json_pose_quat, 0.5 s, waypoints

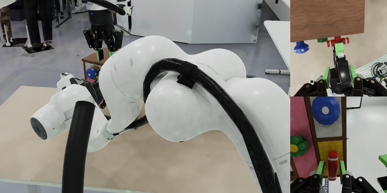R 585 78 202, 93 -37 1, -4 -9 100, 29. L 560 96 289, -5 -9 -99, -39 -92 10, 40. Camera -410 -157 671, 88 12 -46, 13 -99 0
{"right": {"position": [0.585, 0.078, 0.202], "rotation": [0.567, 0.603, 0.365, 0.426], "gripper": 0.029}, "left": {"position": [0.560, 0.096, 0.289], "rotation": [0.049, 0.979, -0.199, -0.017], "gripper": 0.040}}

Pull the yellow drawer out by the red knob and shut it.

{"right": {"position": [0.587, 0.074, 0.202], "rotation": [0.565, 0.605, 0.365, 0.426], "gripper": 0.028}}
